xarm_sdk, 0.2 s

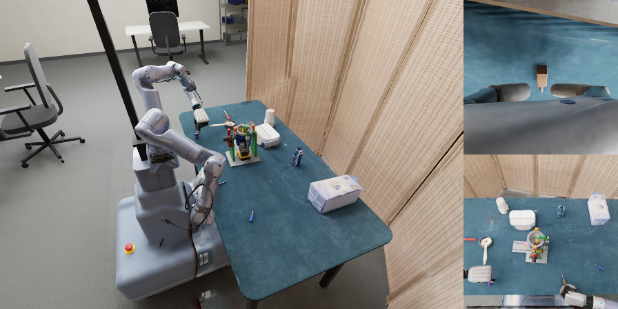R 212 -171 36, 56 14 -82, -22 97 1, 23, tips -8 109 108, -24 131 133, -28 82 82, -48 88 81, -64 89 70. L 224 283 66, -26 -3 -97, 10 -99 0, 25, tips -17 107 106, -2 129 134, 8 89 66, 27 85 67, 45 85 61. Camera 66 -923 873, 24 73 -65, 95 -32 -1
right.set_servo_cartesian([211.6, -170.6, 35.8, 179.3, 35.2, -167.5])
right.set_gripper_position(189)
right.move_thumb(-7.7, 109.0, 108.4)
right.move_index(-24.2, 131.4, 133.0)
right.move_middle(-28.0, 81.9, 82.0)
right.move_ring(-47.9, 87.6, 81.0)
right.move_little(-64.2, 89.4, 69.9)
left.set_servo_cartesian([224.3, 283.0, 66.2, -179.9, 15.0, 6.0])
left.set_gripper_position(212)
left.move_thumb(-16.8, 106.8, 106.4)
left.move_index(-2.1, 129.1, 134.4)
left.move_middle(8.2, 88.7, 66.3)
left.move_ring(27.2, 85.5, 67.2)
left.move_little(45.0, 84.7, 60.8)

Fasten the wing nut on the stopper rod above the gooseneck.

right.set_servo_cartesian([209.3, -170.9, 34.6, 179.5, 34.7, -166.8])
right.set_gripper_position(250)
right.move_thumb(-7.5, 109.2, 108.0)
right.move_index(-24.2, 130.9, 132.9)
left.set_servo_cartesian([224.2, 283.0, 66.2, -179.8, 15.1, 6.0])
left.set_gripper_position(218)
left.move_thumb(-16.8, 106.9, 106.2)
left.move_index(-2.1, 128.9, 134.4)
left.move_ring(27.2, 85.4, 67.3)
